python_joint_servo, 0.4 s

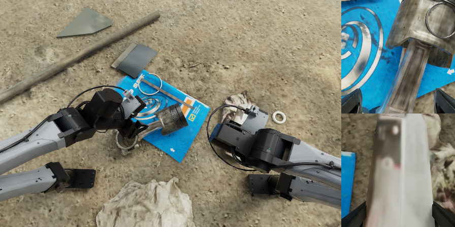R joints 64 80 60 -67 31 88, 181 -225 149, 48 -18 -86, -41 -91 -3, 57. L joints -46 79 49 -25 13 -7, 214 123 123, 22 -56 -80, -71 -65 25, 69. Camera 61 0 725, 29 1 -96, 3 -100 -1
right.servo_j([1.122, 1.391, 1.051, -1.178, 0.543, 1.533])
right.gripper.move(0.057)
left.servo_j([-0.805, 1.380, 0.847, -0.428, 0.227, -0.122])
left.gripper.move(0.069)

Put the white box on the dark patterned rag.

right.servo_j([0.948, 1.342, 0.848, -1.199, 0.423, 1.844])
right.gripper.move(0.054)
left.servo_j([-0.881, 1.321, 0.689, -0.284, 0.179, 0.221])
left.gripper.move(0.064)
